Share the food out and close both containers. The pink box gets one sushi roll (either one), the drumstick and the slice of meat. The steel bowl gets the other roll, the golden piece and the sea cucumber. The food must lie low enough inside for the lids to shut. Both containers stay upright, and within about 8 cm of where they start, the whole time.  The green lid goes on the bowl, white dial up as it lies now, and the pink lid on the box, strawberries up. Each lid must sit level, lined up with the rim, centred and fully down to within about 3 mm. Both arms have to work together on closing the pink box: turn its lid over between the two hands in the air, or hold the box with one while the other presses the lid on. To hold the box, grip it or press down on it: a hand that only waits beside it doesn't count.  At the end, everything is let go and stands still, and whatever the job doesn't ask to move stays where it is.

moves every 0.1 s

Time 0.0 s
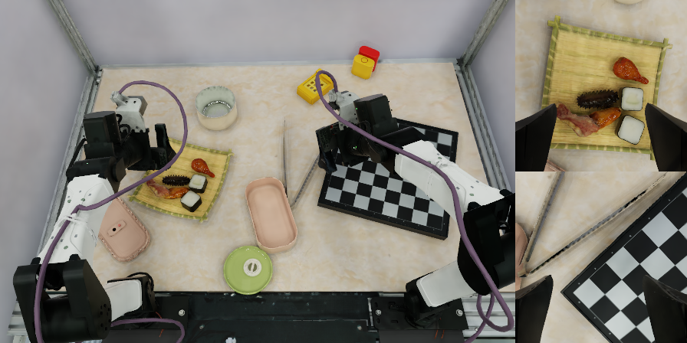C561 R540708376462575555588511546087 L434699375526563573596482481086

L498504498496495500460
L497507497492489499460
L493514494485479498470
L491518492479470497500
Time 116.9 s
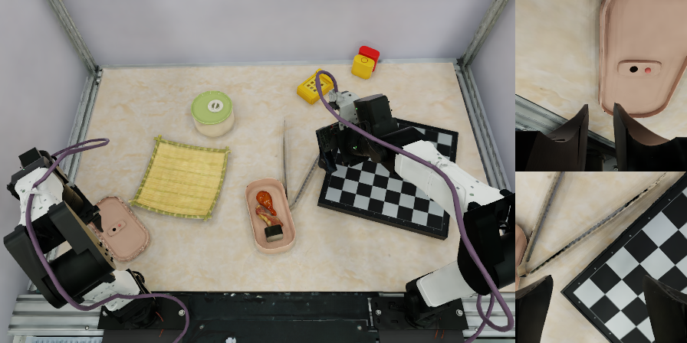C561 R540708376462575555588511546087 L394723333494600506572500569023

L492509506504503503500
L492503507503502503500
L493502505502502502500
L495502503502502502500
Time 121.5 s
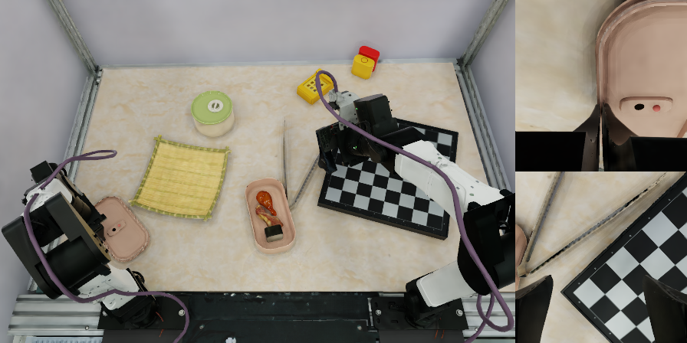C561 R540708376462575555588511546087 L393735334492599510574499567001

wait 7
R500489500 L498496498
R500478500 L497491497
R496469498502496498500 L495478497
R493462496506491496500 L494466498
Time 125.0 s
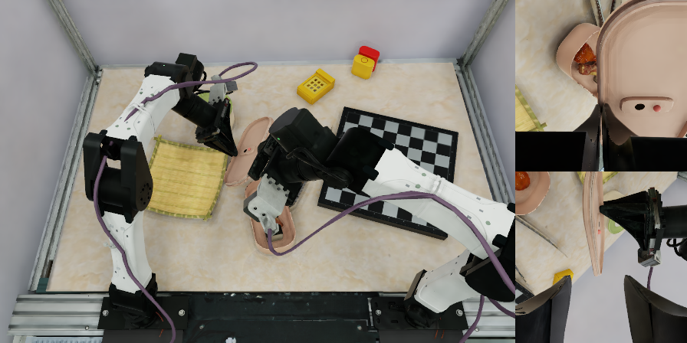C561 R498672352444576533431435531050 L481700374570571488567430476001

R497505500 L514481491497504489499
R497505500 L512483491497503491499
R497505500 L511483493498502491499
R497505500 L511484494498502492499
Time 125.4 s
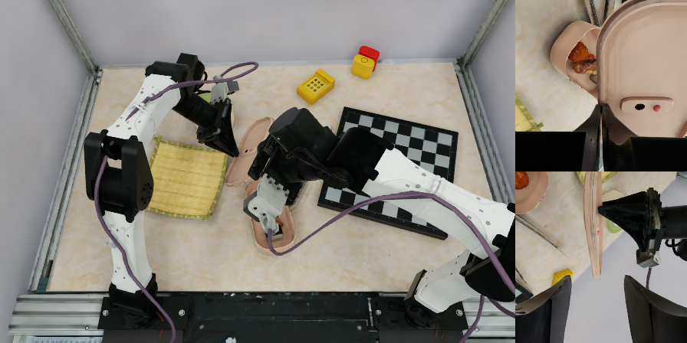C561 R498672352444576533431435531050 L481699373571570486566429476001

R497505500 L511484494498502492499
R497505500 L511485494498502492499
R497505500 L511485495498502492499
R497505500 L511485495498501492499
R497505500 L511485495498501492499
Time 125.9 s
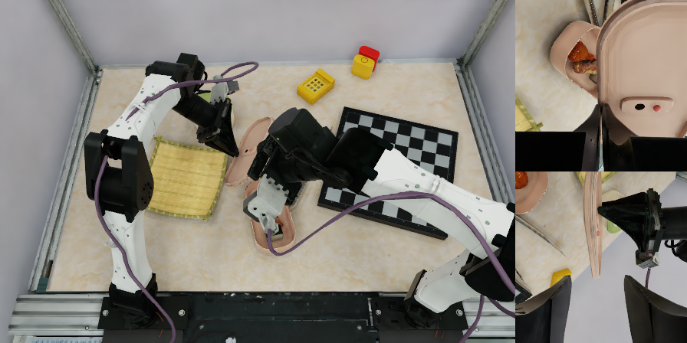C561 R498672352444576534430435530050 L481699373571569486566429476001

R498505500 L511485494498502492499
R499504500 L511485494498502492499
R500502499 L511485494498502492499
L511485494498501492499
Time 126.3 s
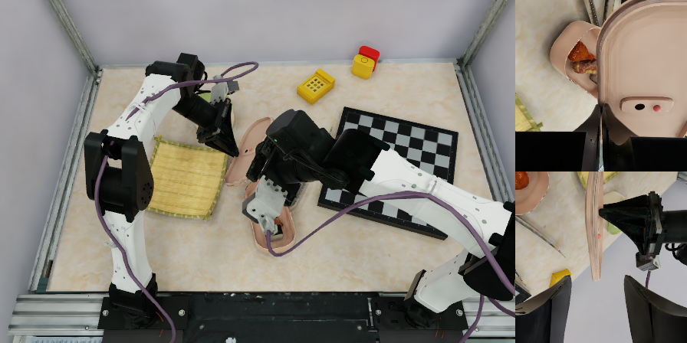C561 R497673352444576533429436529050 L481699373571569486566429476001

L511485494498501492499
L511485494498501492499
L511485494498501492499
L511485494498501492499
L509486494498501493499
L508487495498501493499
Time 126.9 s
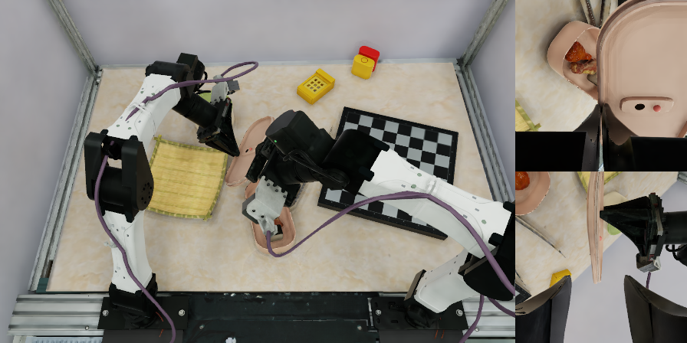C561 R497673352445576533429436529050 L482699373572568486565427476001

L508487495498501494499
L508487495499501494499
L508487495499501494499
L508487496499501494499
R497506503500499501500 L508487496499501494499
R494512506500499503500 L508487496499501494499
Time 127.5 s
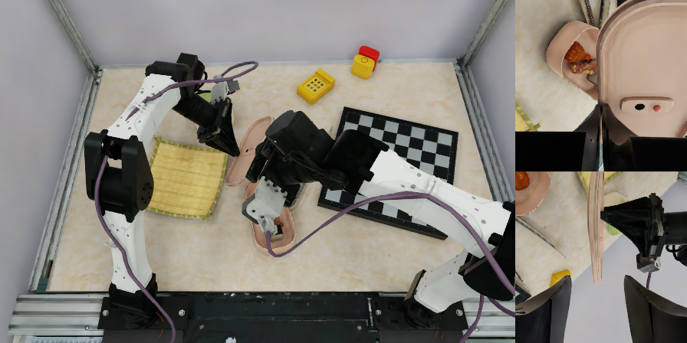C561 R497674352445576533429436529050 L482699373572568486564427476001

R491517508501498504500 L508487496499501494499
R488517510501498505500 L508488496499501494499
R486513510502497506500 L507488496499501495499
R485510512502498506500 L506491497500501496499
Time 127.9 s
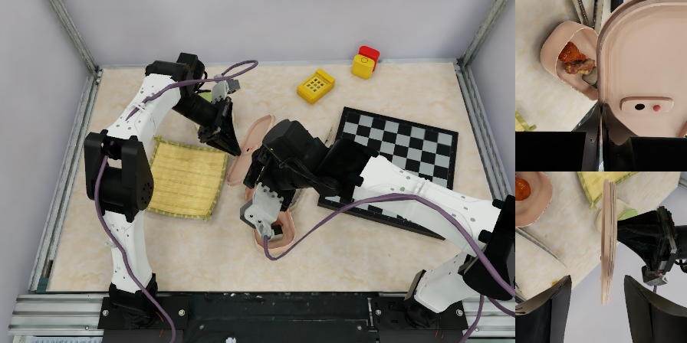C561 R495681353443575533430435528050 L483697372574566485562425477001

R485510512501499505500 L505492497500501497499
R484510512500499503500 L504493497
R485510511 L504494497
R486511510 L504494497
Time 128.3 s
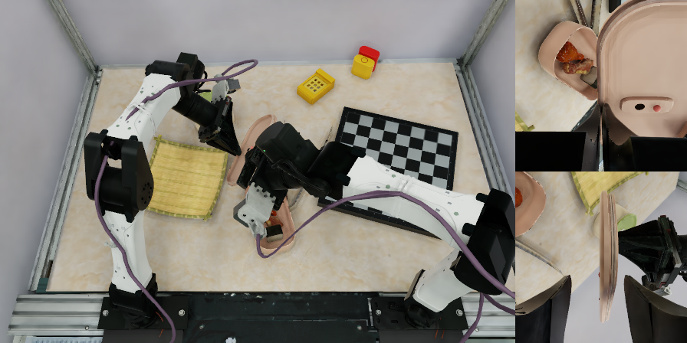C561 R491685356442575533430434527050 L483697372574565485562425477001

R490506508 L504494498
R493501506500499503500 L504494498
R496499504500499503460 L504494498
R498499503500499502460 L504494498
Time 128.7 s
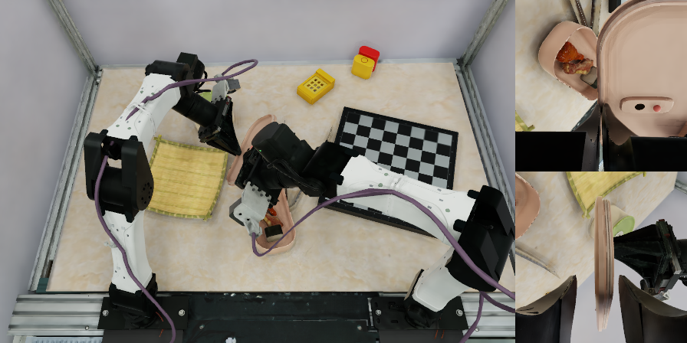C561 R489686357441573534431432526026 L483697372574565485562425477001

R499500502499499501461 L504494497
R501501501499500500488 L503495498
R501501501499500501488 L503495497
R501501502499500501488 L503495498
R501501502 L503495497
L503495498
L503495498
L503495497
L503495497
L503495498
L503495498
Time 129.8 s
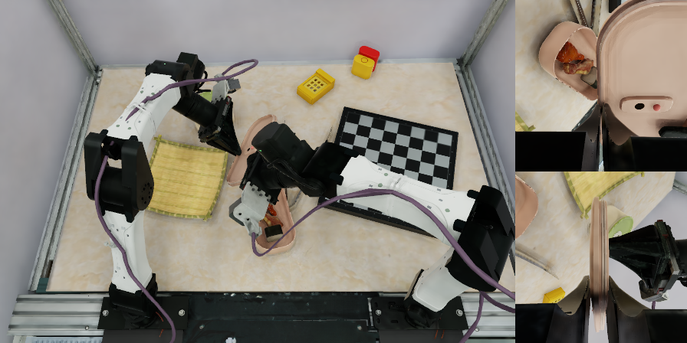C561 R489686357441573534431432526012 L483697372574566485562425476001

L503495497
L503494497
L504494497
L504494497
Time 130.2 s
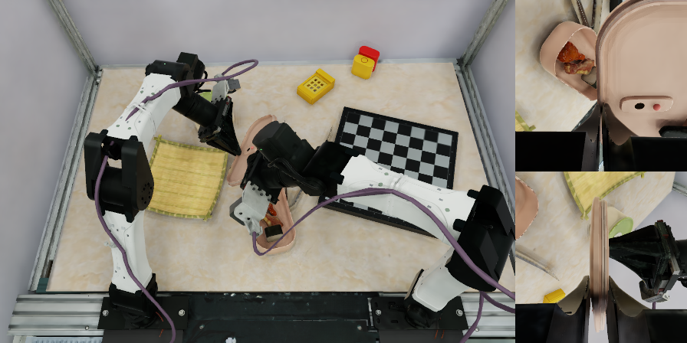C561 R489686357440573533431432526012 L483697372574566485562425476001

L504494497
L504494497
L504494497
L504494497
L504494497
L504494497
L504494497
L503494497
L503494498
L503495497
L503495498
L503495498
L503495497
L503494498
L503495497499500498521
L503495498499500498521
L503495498500500498518
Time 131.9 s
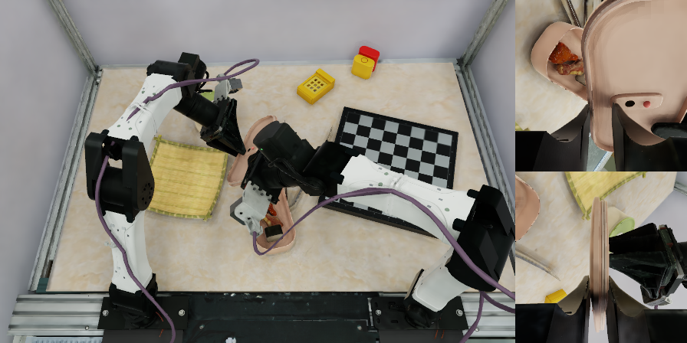C561 R489687357440573532432432527012 L485696372576563484559423476021

R499498500 L497499500
R499497500 L497500501
R499497500 L497500501
R499497500 L497500501
R499497500 L490494502
R499497500 L484489503
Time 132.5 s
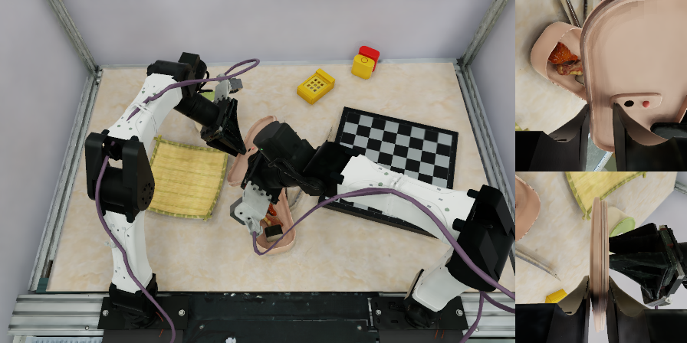C561 R489686357440573533432432527012 L485695372576563484559423476022

R499497500 L472481504
R499498500 L463476502
R501501497492502501490 L459494484498486504540
R502503496484505503490 L457517466496473507540
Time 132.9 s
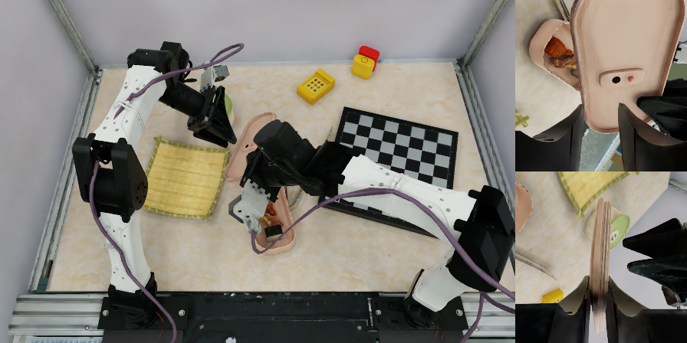C561 R489685358439572533434430528012 L478688369579560488557421479046

R500500496471511510490 L457544449497461511540
R497495496462516517490 L461550456504453513526
R496493493454519521490 L467549481511455515521
R495493489450520523490 L470548499510458515510
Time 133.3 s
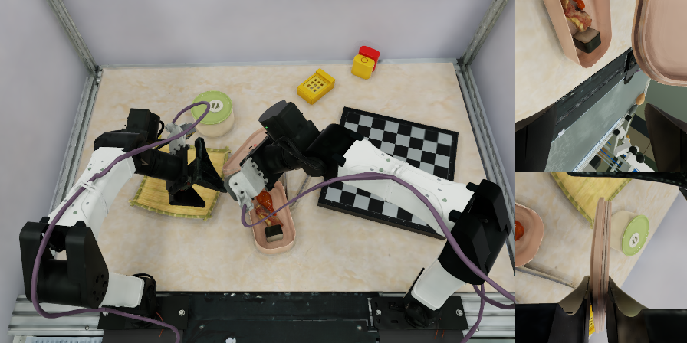C561 R489684360433570523452435558012 L470697343576564510564423504085

R495494486446519520490 L476536521507469513500
R494494484444518517490 L479530529505477511500
R495493483441517513490 L482523531503484511500
R496493481439516509490 L482523527502488511500
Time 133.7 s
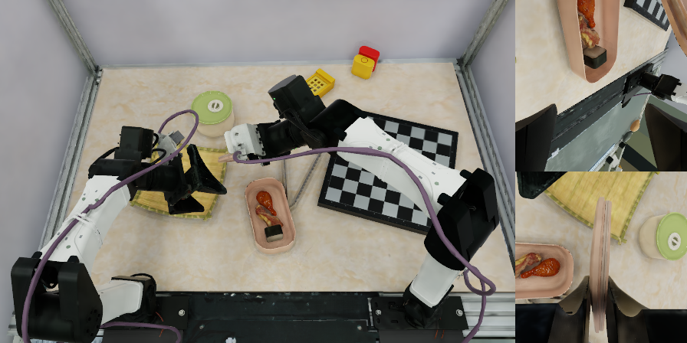C561 R489683362424564507478464591012 L468699344573564524564424511085

R498493478438515507490 L483523521501490511500
R500493477437514505490 L483523519501491511500
R503494475436515504490 L483523519501491510500
R504493475436515503490 L483523519502491510500
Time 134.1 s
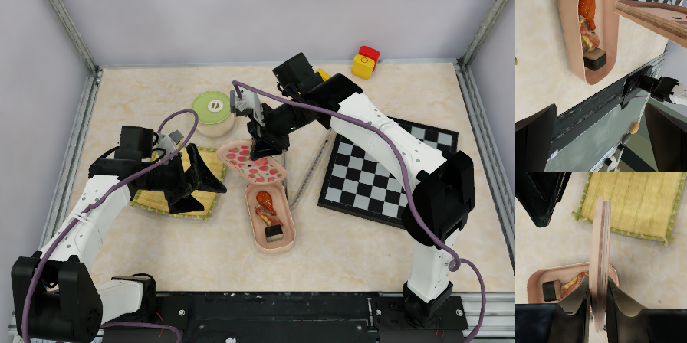C561 R489683362420558489497514599012 L468700345573564524564424512085

R506497476438519499490 L483523519502491511500
R507499477440522496490 L483523518501491511500
R508501480442525493490 L483524517501492511500
R509503482443527491490 L483523517501492511500
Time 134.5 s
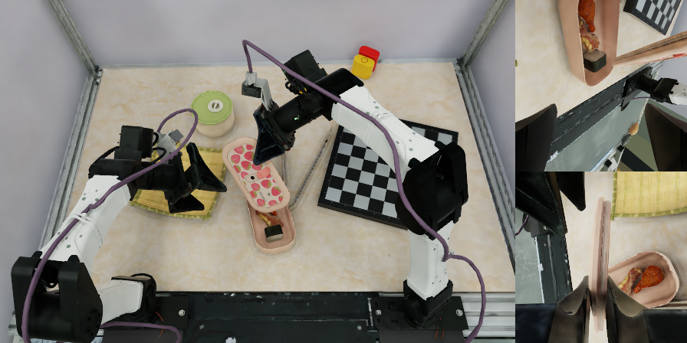C561 R491685359418553481521560578012 L468699345572564525564424512085

R510509484442527489490 L483523517501492510500
R509510487443528489490 L483523517501492510500
R508514489450525491490 L483523516501492510500
R508520490455521493490 L483523517501492510500
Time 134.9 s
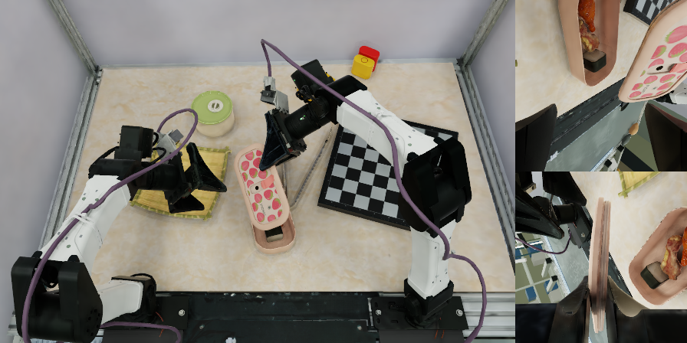C561 R495691358419554479546582533012 L468699345572564525564424512085

R508529491468514496490 L483523517501492510500
R507534492480507500490 L483523517501492511500
R505537494489502503490 L483523516501492511500
R503537494493500504490 L483523517501492510500
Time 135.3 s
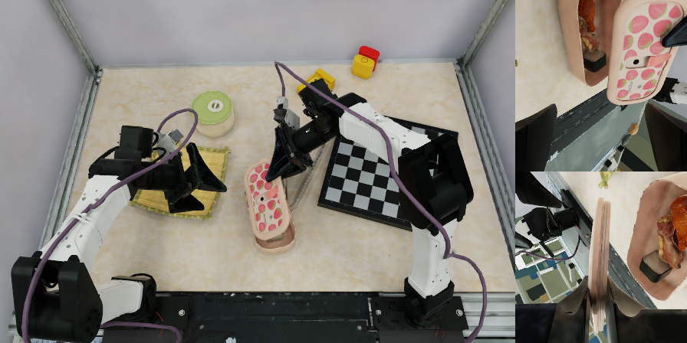C561 R499703356419555478553584512012 L468699345572564525564424512085

R500530496496499505490 L483523516501492510500
R499524496497498505490 L483523517501492510500
R497511496497498505490 L483523517501492511500
R498503496497498505490 L483523517501492510500
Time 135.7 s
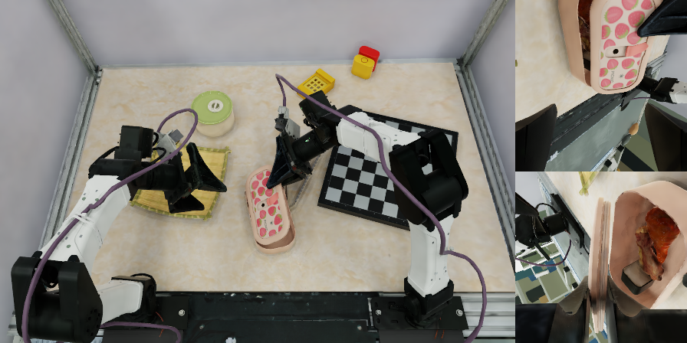C561 R499711357419554479553584512012 L468699345572564525564424512085

R499499494496498504490 L483523517501492510500
R499497492495498504490 L483523517501492510500
R500498491494498504490 L483523517501492511500
R500498491494498503490 L483523516501492511500
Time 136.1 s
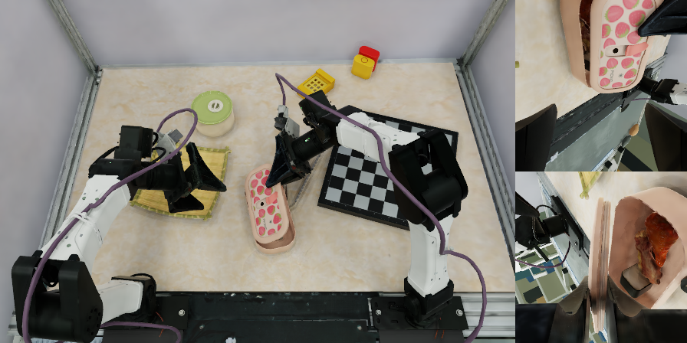C561 R498711358418554480552584514012 L468700346572565526564424512085

R501498490494498503490 L484522515501493510500
R501497490494498503490 L485520513501493509500
R501497490494498503490 L486519513501493509500
R500497491494498503490 L486519512501493509500
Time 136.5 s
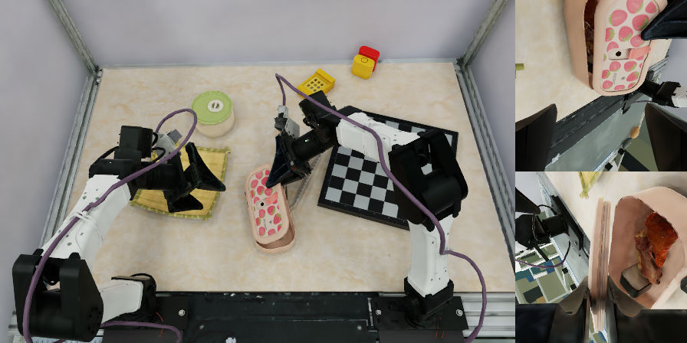C561 R498711358418554480552584513012 L467701346571565526564425513085

R500497491494498503490 L486518512501494509500
R500497491494498503490 L486518512501494509500
R500497491494498503490 L487517512501494509500
R500497491494498503490 L487517512500494509500
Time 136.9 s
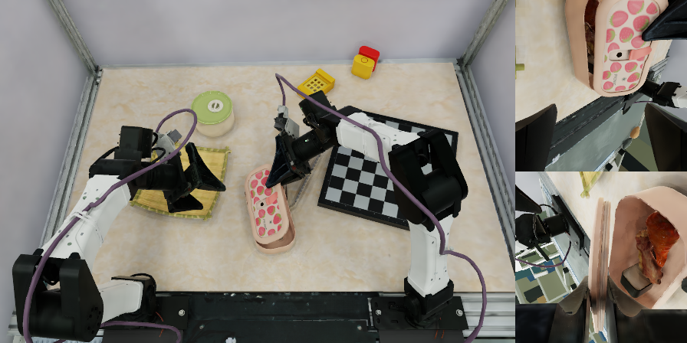C561 R498711357418553479551585513012 L467701346571565526565425513085

R501498491494498503490 L487517512500494509500
R501500492495498502490 L487517512501494509500
R502501494495499500490 L487517512501494509500
R502501496497499500490 L487517512501494509500
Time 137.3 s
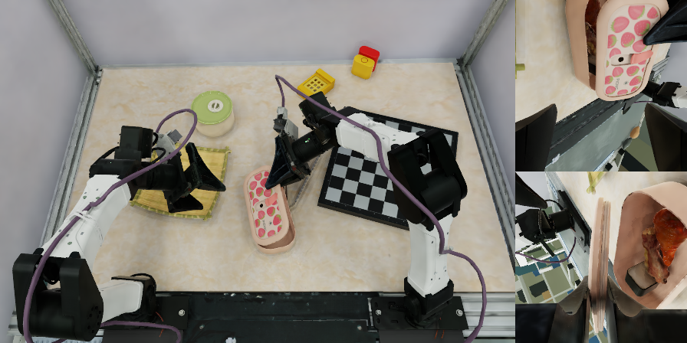C561 R498711356417550477549586512012 L467701346571565526565425513085

R502501496 L487517512501494509500
R502500497 L487517512501494509500
R502501497 L487517512501494509500
R502501497 L487516510501494508500
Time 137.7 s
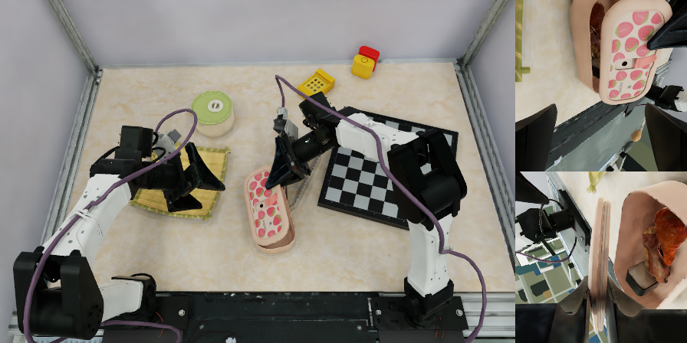C561 R498710356417550476549587511012 L466703348569567528566426514085

R502501497 L489513508500495507500
R502501497 L492508506501496505500
R502501497 L495504505501498504500
R502501497 L495504504501498503500
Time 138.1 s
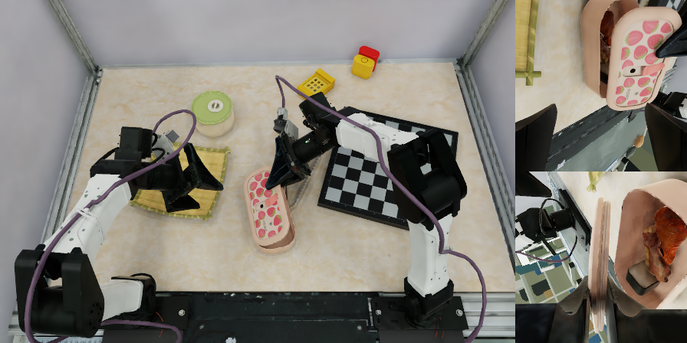C561 R498711356417550476549587510012 L465704349567569529568428515085

R501501498 L496504503500498503500
L496503503500498503500
L496504503500498503500
L496504503500498503500
L496503503500498503500
R500502501500500502490 L496503502500498503500
R500504503499499504490 L496503503500498503500
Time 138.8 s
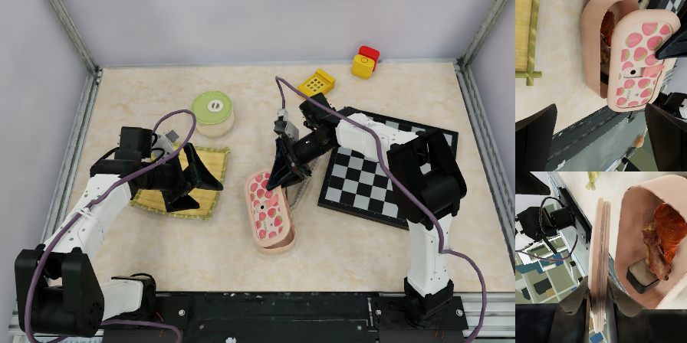C561 R498711355417550475549587509012 L465704349567569529568428515085

R499506505498499506490 L496503503500498503500
R499508507498499507490 L496503502500499503500
R498507506500499506490 L496503502500499503500
R497505505502499505490 L496503502500499503500
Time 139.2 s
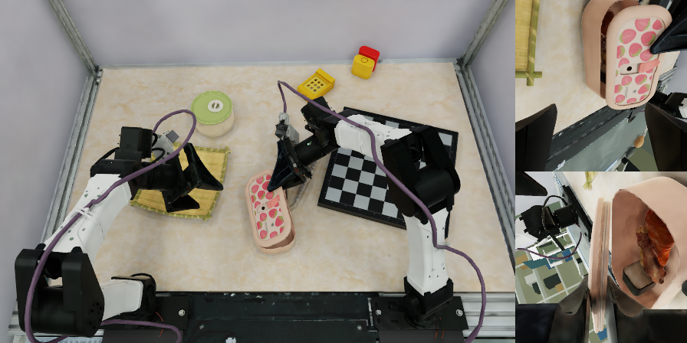C561 R499714356415545472546589504012 L465705349567569529568428515085

R497504504503499504490 L496503502500498503500
R497505503504500503490 L496503502501498503500
R498508503503500503490 L497502502
R498509502503500502490 L497502502
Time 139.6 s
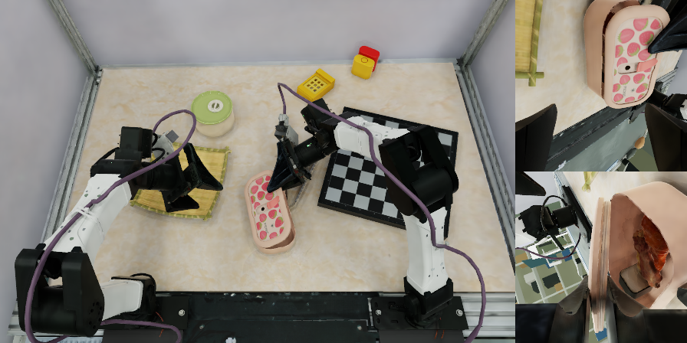C561 R499716356415544472544589505012 L465705349566569529568429515085

R498509503502500502490 L497502502
R498509503502500502490 L498501502
R498507503 L498501502
R499505502 L498501502
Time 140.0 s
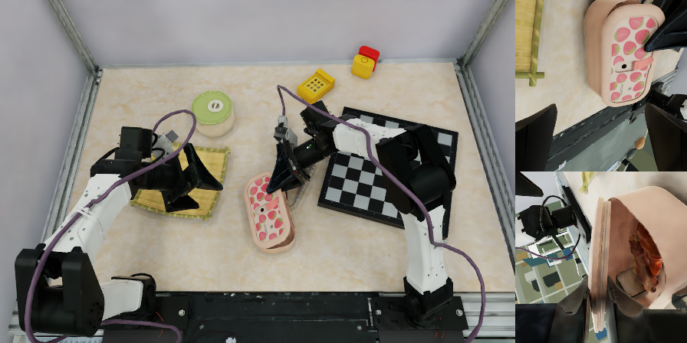C561 R498717356414542472543590506012 L465705349566570529569429515085

R499504502 L498501502
R500504502 L498501501
R500504502 L498501501
R500503502
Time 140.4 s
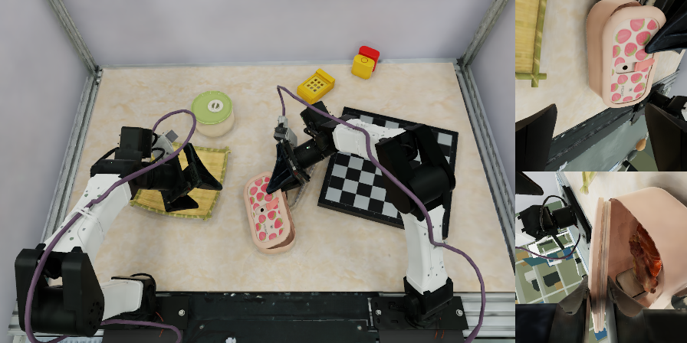C561 R498718356414542472542590506012 L464705349565570530569429516085

R500503502
R500503502
R500503502
R500504502
R500503502
R500503502
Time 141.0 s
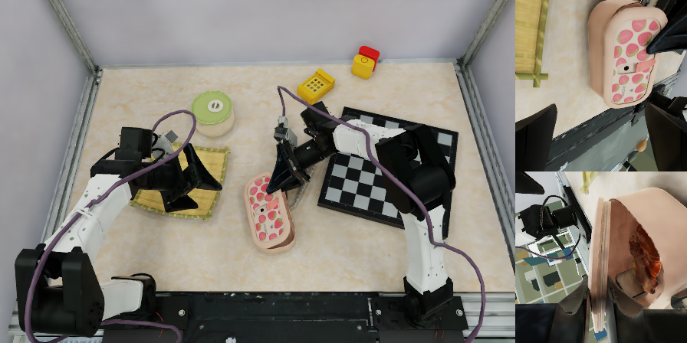C561 R498718356414542472542591506012 L464706349564570530570430516085

R500503502
R500503502
R500503502
R500503502
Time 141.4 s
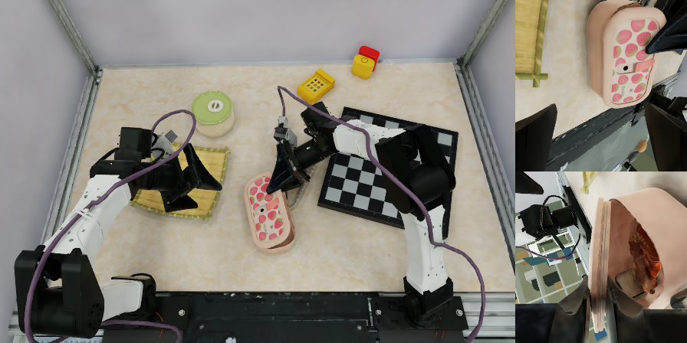C561 R498718356413541472541591506012 L464705349564570531570430515085

R500503502
R500503502
R500503502
R500502502
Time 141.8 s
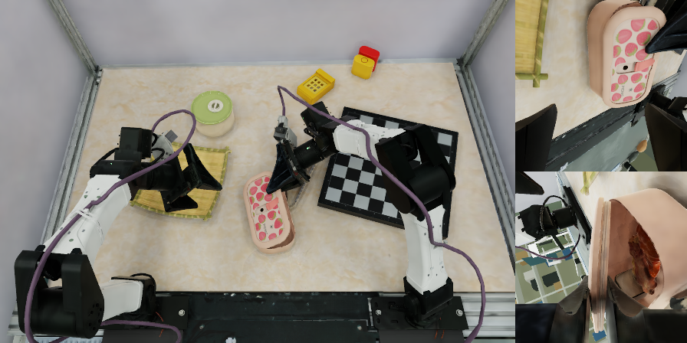C561 R498718356413541472541591507012 L464705349564570531570430515085

R500502501
R500502501
R500502501
R500502501
R500502501
R500502501501500496514
R500502501501500493505
R499503500502500488513
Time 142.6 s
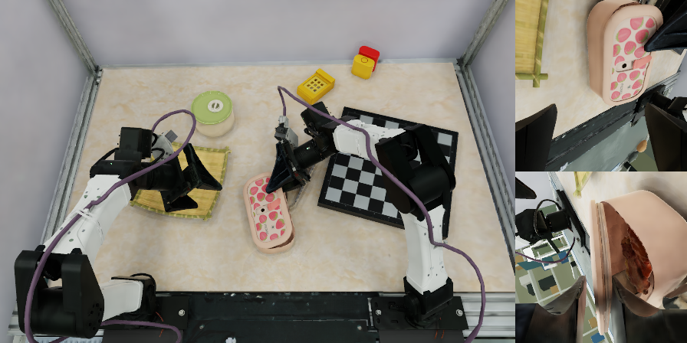C561 R499720357415546474546589507020 L464705349564570531570430515085

R498498499501499487500
R497495498502498486506
R495494497502497485500
R496496495502497484509
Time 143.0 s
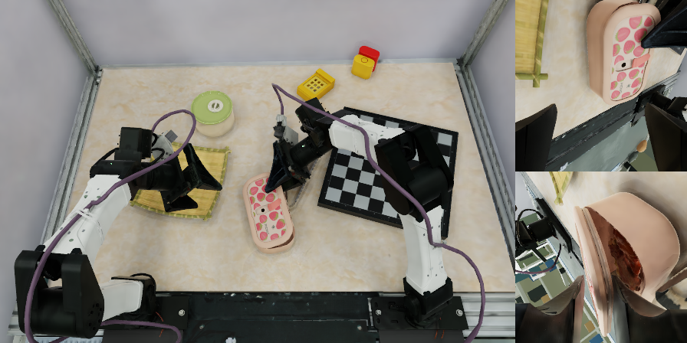C561 R499721358423559477559580509026 L464705349564570531570430515085

R497498494502498484509
R497501494501498484514
R498502494500499484508
R497500495499499489506
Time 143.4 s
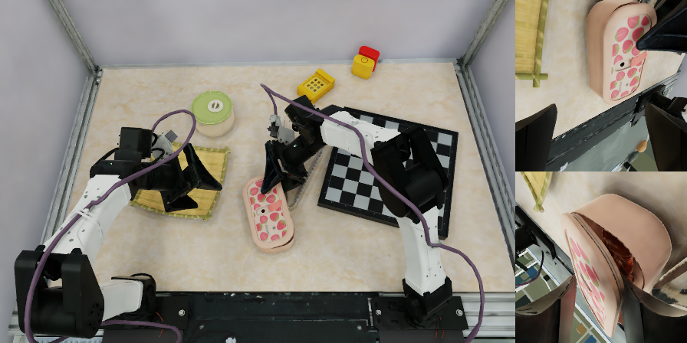C561 R498723358434572479571570514041 L464705349564570531570430515085

R498499495498499493500
R501496495497499496500
R503492496497499497500
R504488497498499497500
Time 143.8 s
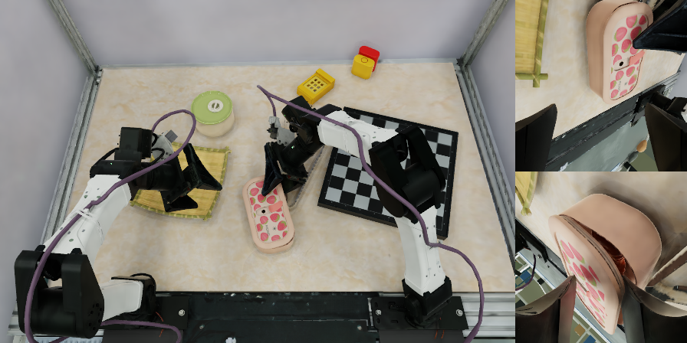C561 R499725358438576479575565514041 L464705349564570531570430515085

R506487497498499497500
R507486498499499497500
R508485498499499497500
R509484498500498497500
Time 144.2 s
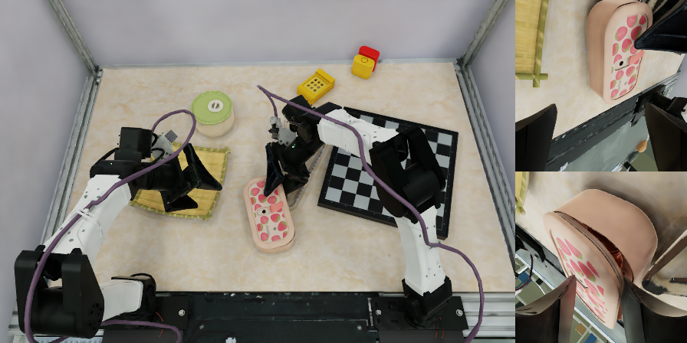C561 R501724358441578478577562513041 L464705349564570531570430515085

R511482499500498497500
R513482500500498497500
R514481502501499496500
R514475503501499497500
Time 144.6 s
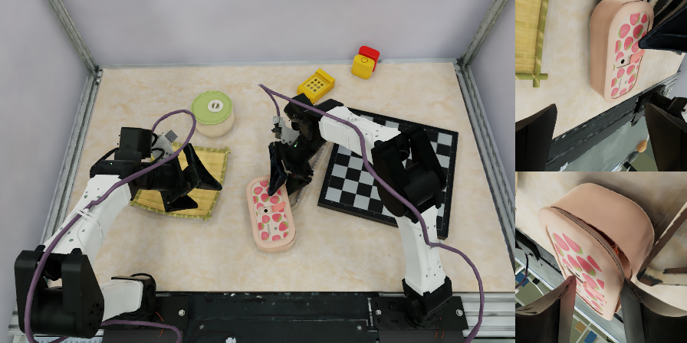C561 R504724358445581478580558513041 L464705349564570531570430515085

R514469504
R513454508
R511442510501498503500
R510429512500498508540
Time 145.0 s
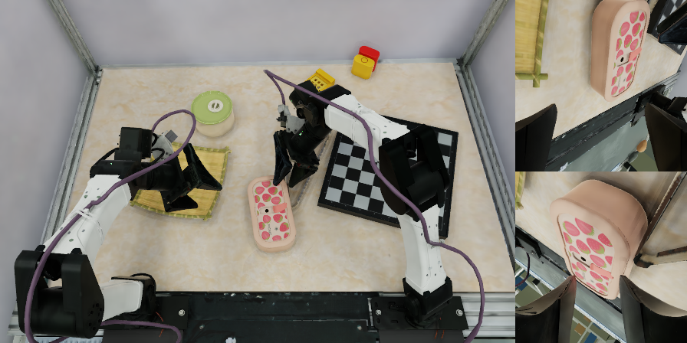C561 R507716363446582481581556513046 L464705349564570531570430515085

R511425509498497510540
R512434502495497511534
R510445496492496511507
R506468488490496508500
